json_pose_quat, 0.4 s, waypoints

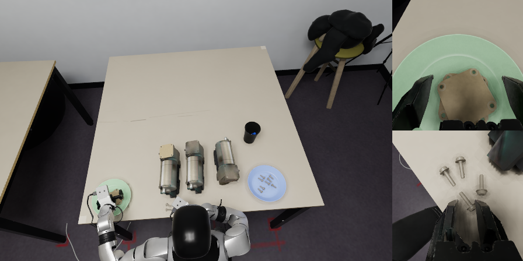R 186 79 19, 41 53 -74, 79 -62 0, 19. L 279 390 57, 76 16 -63, 21 -98 1, 81. Camera -86 -8 1174, 52 -2 -85, -7 -100 -2
{"right": {"position": [0.186, 0.079, 0.019], "rotation": [0.158, -0.840, -0.408, -0.321], "gripper": 0.019}, "left": {"position": [0.279, 0.390, 0.057], "rotation": [0.043, -0.899, -0.098, -0.425], "gripper": 0.081}}

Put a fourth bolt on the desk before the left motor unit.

{"left": {"position": [0.265, 0.383, 0.054], "rotation": [0.090, -0.882, -0.192, -0.421], "gripper": 0.082}}
